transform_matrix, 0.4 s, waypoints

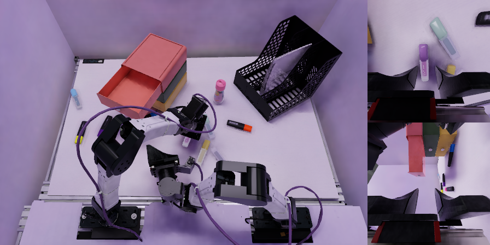R 204 153 136, 98 21 0, 0 1 -100, 46. L 332 13 32, 48 -19 -86, -36 -93 1, 50. Camera -171 25 972, 50 2 -86, 1 -100 -1
right matrix: 0.209 -0.002 0.978 0.204 -0.978 0.007 0.209 0.153 -0.008 -1.000 0.000 0.136; gripper: 0.046
left matrix: 0.799 -0.364 0.478 0.332 -0.308 -0.932 -0.194 0.013 0.516 0.007 -0.857 0.032; gripper: 0.050

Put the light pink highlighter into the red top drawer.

right matrix: 0.210 -0.001 0.978 0.204 -0.978 0.006 0.210 0.153 -0.006 -1.000 0.000 0.136
left matrix: 0.810 -0.357 0.466 0.329 -0.306 -0.934 -0.183 0.020 0.501 0.005 -0.865 0.023
